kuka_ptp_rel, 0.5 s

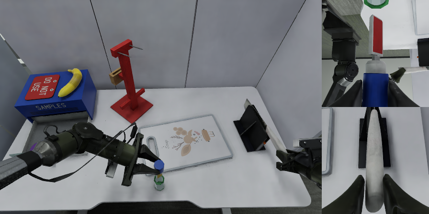R joints -56 69 -26 63 47 -107, 241 -407 139, 73 9 -68, 12 -99 -1, 19. L joints -26 83 -45 -71 60 -66, 177 14 197, -14 -84 -52, 99 -17 0, 28. Camera -11 -10 699, 63 2 -78, 1 -100 -2

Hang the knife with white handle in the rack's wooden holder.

R: PTP_REL {A1 0.05, A2 -6.14, A3 -10.22, A4 -10.52, A5 9.16, A6 17.26}
R: GRIP(0.0)
L: GRIP(17.3)
